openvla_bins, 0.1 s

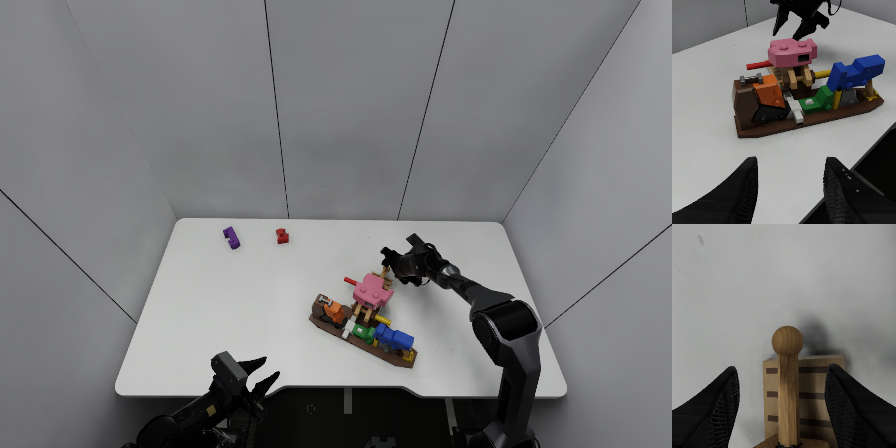R 169 133 1047, -24 18 95, 72 69 5, 46. L -143 304 723, 61 -21 76, 72 54 -43, 34. Camera 970, 2 -63 -77

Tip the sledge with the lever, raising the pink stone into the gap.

129 129 129 129 128 129 119 128 128 128 128 128 128 88
